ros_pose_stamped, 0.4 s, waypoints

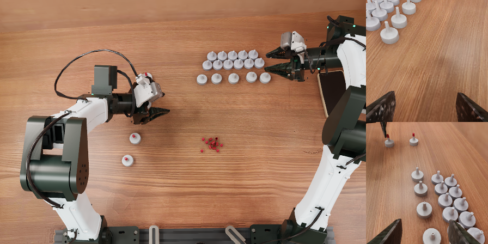R 462 -217 134, 18 88 -45, 98 -20 2, 43. L 373 85 71, 20 -84 -51, -96 -26 6, 55. Camera 27 9 911, 32 2 -95, -1 -100 -3
right_pose: {position: {x: 0.4622, y: -0.2171, z: 0.1344}, orientation: {x: -0.655, y: -0.542, z: -0.412, w: 0.327}}
right_gripper: {position: 0.0426}
left_pose: {position: {x: 0.3727, y: 0.0853, z: 0.0711}, orientation: {x: 0.700, y: -0.515, z: 0.378, w: 0.321}}
left_gripper: {position: 0.0554}

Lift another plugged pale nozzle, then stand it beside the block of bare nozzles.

right_pose: {position: {x: 0.4101, y: -0.1302, z: 0.1632}, orientation: {x: -0.601, y: -0.593, z: -0.390, w: 0.369}}
right_gripper: {position: 0.0424}
left_pose: {position: {x: 0.4430, y: 0.1531, z: 0.0834}, orientation: {x: 0.681, y: -0.518, z: 0.406, w: 0.319}}
left_gripper: {position: 0.0557}
